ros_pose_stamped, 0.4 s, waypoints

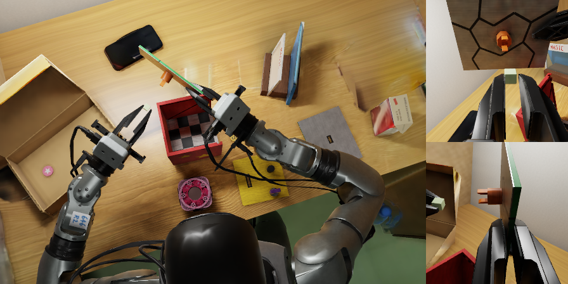R 337 9 224, 70 71 5, 70 -70 14, 4. L 311 106 210, 70 -71 4, -67 -68 -29, 9. Camera 97 10 942, 19 -3 -98, -15 -99 0
right_pose: {position: {x: 0.3366, y: 0.0094, z: 0.2240}, orientation: {x: -0.614, y: -0.310, z: -0.688, w: 0.230}}
right_gripper: {position: 0.0040}
left_pose: {position: {x: 0.3114, y: 0.1064, z: 0.2099}, orientation: {x: 0.592, y: -0.356, z: 0.700, w: 0.178}}
left_gripper: {position: 0.0092}

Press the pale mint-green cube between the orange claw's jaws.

right_pose: {position: {x: 0.3367, y: 0.0091, z: 0.2237}, orientation: {x: -0.615, y: -0.310, z: -0.688, w: 0.229}}
right_gripper: {position: 0.0000}
left_pose: {position: {x: 0.3186, y: 0.0977, z: 0.2224}, orientation: {x: 0.571, y: -0.343, z: 0.723, w: 0.183}}
left_gripper: {position: 0.0000}
